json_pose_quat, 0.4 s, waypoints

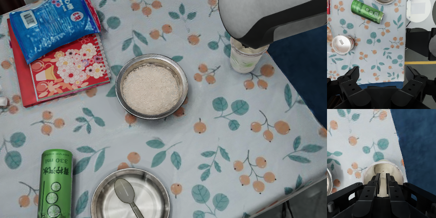R 461 -339 92, 0 0 -100, -20 -98 0, 12. L 323 254 298, -4 1 -100, -100 2 4, 85. Camera 152 3 782, 34 -18 -92, -45 -89 1
{"right": {"position": [0.461, -0.339, 0.092], "rotation": [0.002, -0.995, 0.101, -0.001], "gripper": 0.012}, "left": {"position": [0.323, 0.254, 0.298], "rotation": [0.010, 0.701, -0.713, -0.015], "gripper": 0.085}}

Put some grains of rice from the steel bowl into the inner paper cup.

{"right": {"position": [0.459, -0.340, 0.094], "rotation": [0.000, -0.995, 0.099, 0.001], "gripper": 0.021}}
